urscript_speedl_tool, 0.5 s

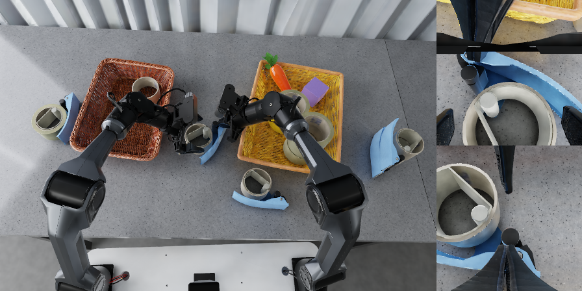R 44 801 422, -58 80 17, 29 1 96, 0. L -26 805 389, 71 70 5, 5 1 -100, 96. Camera 868, 4 92 40, 100 -4 0

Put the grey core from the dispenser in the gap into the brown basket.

speedl(in_tool([-0.005, 0.001, 0.007, 0.00, 0.00, 0.00]), a=5) # right
rq_move(255) # right
speedl(in_tool([-0.010, 0.001, 0.010, 0.00, 0.00, 0.00]), a=5) # left
rq_move(8) # left
